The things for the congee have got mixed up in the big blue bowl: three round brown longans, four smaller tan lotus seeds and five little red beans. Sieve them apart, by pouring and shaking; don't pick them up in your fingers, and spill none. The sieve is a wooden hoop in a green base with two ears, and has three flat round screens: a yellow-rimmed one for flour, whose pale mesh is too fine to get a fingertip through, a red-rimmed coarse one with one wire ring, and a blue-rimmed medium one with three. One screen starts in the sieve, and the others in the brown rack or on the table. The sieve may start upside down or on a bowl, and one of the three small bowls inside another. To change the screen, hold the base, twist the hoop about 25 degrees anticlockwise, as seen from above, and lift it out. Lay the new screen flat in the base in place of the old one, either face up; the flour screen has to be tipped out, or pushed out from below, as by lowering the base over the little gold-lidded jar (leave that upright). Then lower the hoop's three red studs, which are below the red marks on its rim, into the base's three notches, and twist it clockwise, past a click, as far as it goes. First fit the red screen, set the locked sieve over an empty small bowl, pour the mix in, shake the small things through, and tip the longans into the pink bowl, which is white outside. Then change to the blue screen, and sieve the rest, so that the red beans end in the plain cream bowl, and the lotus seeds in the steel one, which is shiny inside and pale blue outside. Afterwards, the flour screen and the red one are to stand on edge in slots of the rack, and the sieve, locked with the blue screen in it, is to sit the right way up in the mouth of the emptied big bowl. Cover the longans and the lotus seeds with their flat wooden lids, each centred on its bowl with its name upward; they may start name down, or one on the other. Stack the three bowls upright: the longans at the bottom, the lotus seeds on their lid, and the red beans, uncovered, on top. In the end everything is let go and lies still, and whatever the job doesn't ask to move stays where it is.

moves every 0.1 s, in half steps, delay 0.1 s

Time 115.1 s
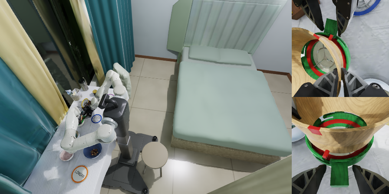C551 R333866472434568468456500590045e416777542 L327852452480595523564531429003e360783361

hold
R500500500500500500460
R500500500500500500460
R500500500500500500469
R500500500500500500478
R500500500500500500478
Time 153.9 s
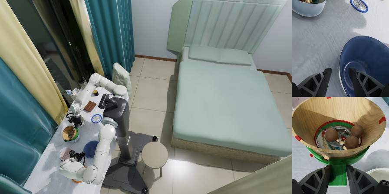C551 R328853434474591468423501564024e385764514 L357861372508573567588463530029e418775307

R480496511e500478492
R448496534e500474492
R482492511502504504490
R554494455
R533496468
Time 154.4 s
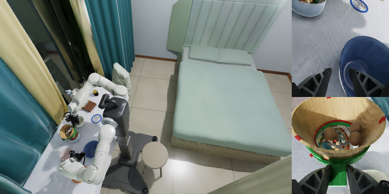C551 R325850434473592472424498565024e384759512 L357861372508573567588463530029e418775307

R465496522
R460520534483504517490e520510535
R502546506463502530490e535540562
R532568501459498528490
R526570507459500526490
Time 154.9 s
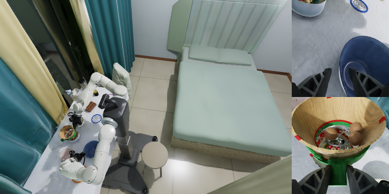C551 R325855434461581456423498563024e387763518 L357861372508573567588463530029e418775307

R512542507475502515490
R512520505494502500490
R498492496
R496492496
R494492496
